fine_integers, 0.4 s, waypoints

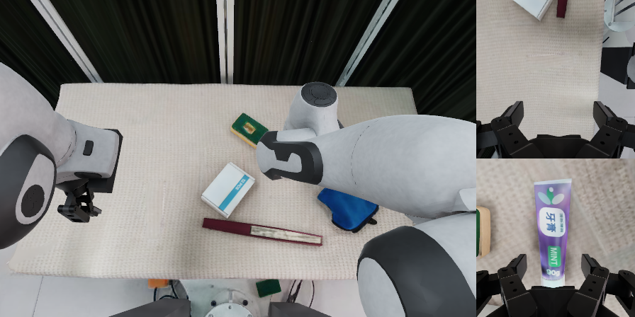R 512 -156 41, 0 0 -100, -41 -91 0, 68. L 328 256 306, -1 1 -100, -100 0 1, 85. Camera 180 2 848, 37 -1 -93, 3 -100 2
51169,-15555,4127,30688,-6551,-50,6799,32790,25585,30568,-22209,22171,247,8495

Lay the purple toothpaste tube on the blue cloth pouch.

51837,-15653,2453,30726,-6545,11,6800,32789,25585,30567,-22209,22171,247,8494
